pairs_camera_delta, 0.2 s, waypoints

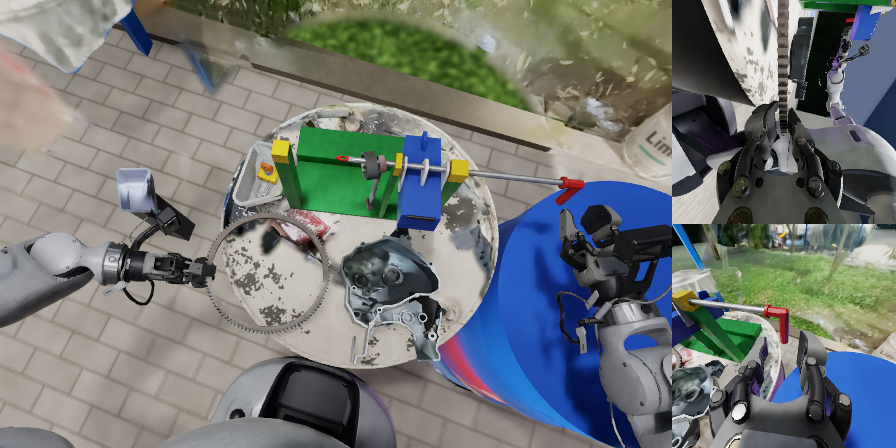R 382 -17 603, -15 -90 41, 99 -13 8, 41. L -245 92 745, 96 11 26, 28 -34 -90, 10. Camera 805, 0 -28 -96

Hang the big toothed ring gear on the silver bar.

R: position x=+0 y=+0 z=+0 grip=+1 | L: position x=+7 y=-26 z=-32 rotation rx=+1.2 ry=-5.0 rz=+7.8 grip=-10
